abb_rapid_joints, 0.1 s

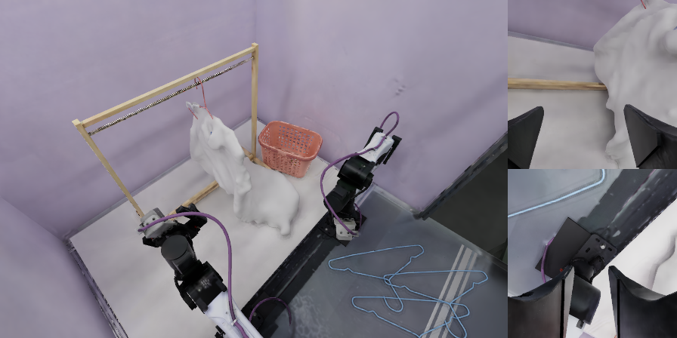R joints 91 57 65 -85 -17 -32, -39 -172 193, -30 21 -93, 79 60 -12, 37. L joints -1 46 53 -13 20 -29, 298 230 346, 93 -35 -10, -25 -83 50, 88. Camera -105 333 990, 44 -46 -77, -72 -70 0
T_ROB_R: MoveAbsJ [91.2,56.9,65.4,-85.3,-17.2,-32.1], vmax, fine, tool0;
T_ROB_R: g_MoveTo 37.4;
T_ROB_L: MoveAbsJ [-0.6,46.3,53.2,-12.5,19.6,-28.8], vmax, fine, tool0;
T_ROB_L: g_MoveTo 88.2;

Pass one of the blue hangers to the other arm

T_ROB_R: MoveAbsJ [102.4,61.2,65.0,-82.3,-23.2,-30.4], vmax, fine, tool0;
T_ROB_R: g_MoveTo 31.9;
